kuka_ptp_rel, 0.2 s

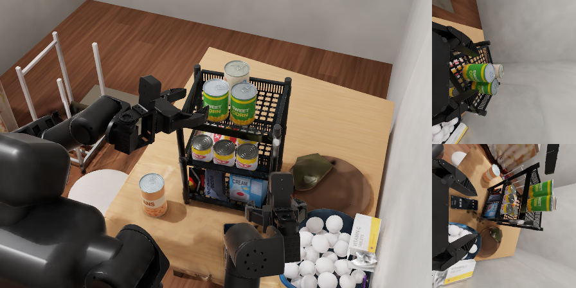R joints 8 -35 -47 -143 8 81 83, 373 -436 308, 76 31 -57, 39 -92 1, 94. L joints -64 4 -53 -108 78 43 68, 525 -182 448, 88 -44 -18, -45 -90 1, 86. Camera -389 -563 1337, 64 23 -73, 34 -94 0

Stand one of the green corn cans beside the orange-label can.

L: PTP_REL {A1 -2.34, A2 1.17, A3 -2.57, A4 0.80, A5 1.75, A6 -2.93, A7 0.22}
L: GRIP(86.1)
